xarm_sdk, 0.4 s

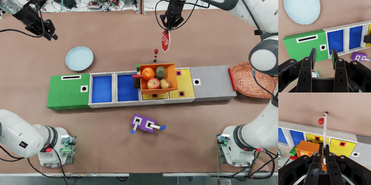R 548 -138 295, -34 17 -93, 12 -97 -22, 6. L 439 435 396, -5 -26 -96, -8 -96 26, 32. Camera -80 9 1036, 34 2 -94, -1 -100 -2
right.set_servo_cartesian([547.8, -137.9, 295.2, -166.6, 17.7, 11.4])
right.set_gripper_position(55)
left.set_servo_cartesian([438.9, 435.2, 396.3, 164.7, 1.4, -5.0])
left.set_gripper_position(316)

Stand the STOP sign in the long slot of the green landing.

right.set_servo_cartesian([547.2, -136.5, 295.9, -166.2, 17.8, 11.5])
right.set_gripper_position(0)
left.set_servo_cartesian([442.6, 434.7, 395.3, 164.8, 1.6, -5.1])
